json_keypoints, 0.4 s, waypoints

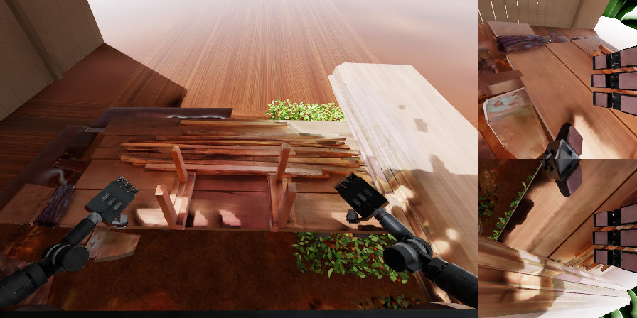R 649 -498 131, 29 51 -81, 91 -40 8, 70, tips -29 90 162, -16 162 187, -20 187 165, -19 205 135. L 633 500 126, 25 -48 -84, -92 -39 -5, 69, tips -27 -96 159, -15 -169 179, -23 -191 154, -22 -209 125. Base. Camera 110 -1 989, 69 -1 -73, 0 -100 0
{"right": {"points": [614.6, -559.0, 228.2, 608.0, -480.2, 127.3, 690.3, -516.0, 134.1], "thumb": [-29.2, 89.9, 162.3], "index": [-15.8, 162.1, 187.2], "middle": [-20.2, 187.3, 164.7], "ring": [-19.3, 204.8, 135.2]}, "left": {"points": [603.8, 557.7, 227.5, 592.1, 482.8, 124.2, 674.4, 517.6, 128.5], "thumb": [-26.8, -96.2, 159.3], "index": [-15.3, -168.9, 178.7], "middle": [-22.9, -191.3, 154.4], "ring": [-22.2, -209.3, 125.4]}, "base": [0.0, 0.0, 0.000]}

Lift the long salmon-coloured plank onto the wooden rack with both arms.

{"right": {"points": [614.5, -559.0, 228.2, 608.1, -480.2, 127.4, 690.0, -515.8, 134.1], "thumb": [-30.1, 89.2, 163.1], "index": [-16.3, 161.6, 186.7], "middle": [-20.8, 186.7, 164.2], "ring": [-19.7, 204.3, 134.8]}, "left": {"points": [604.1, 557.6, 227.4, 592.3, 482.8, 124.1, 674.6, 517.4, 128.3], "thumb": [-27.6, -95.6, 160.1], "index": [-15.8, -168.3, 178.3], "middle": [-22.3, -191.9, 154.8], "ring": [-21.8, -209.8, 125.7]}, "base": [17.9, 10.0, -0.004]}
